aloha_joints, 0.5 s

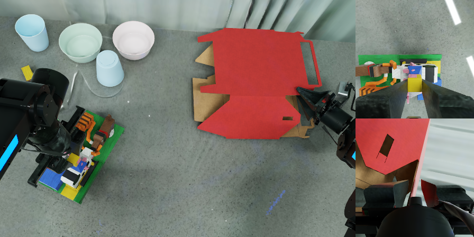R joints -30 158 107 30 -68 59, 586 -402 85, 75 64 -17, 2 23 97, 23. L joints -9 117 95 -68 9 -72, 376 165 160, -7 -15 -99, -89 46 -1, 20. Camera 168 6 853, 40 -9 -91, -2 -100 8
[-0.158, 2.042, 1.652, -1.190, 0.156, -1.252, 0.24, -0.518, 2.759, 1.865, 0.519, -1.193, 1.033, 0.28]

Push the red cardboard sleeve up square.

[0.008, 2.013, 1.633, -1.277, 0.138, -0.818, 0.09, -0.516, 2.752, 1.870, 0.499, -1.200, 1.025, 0.14]
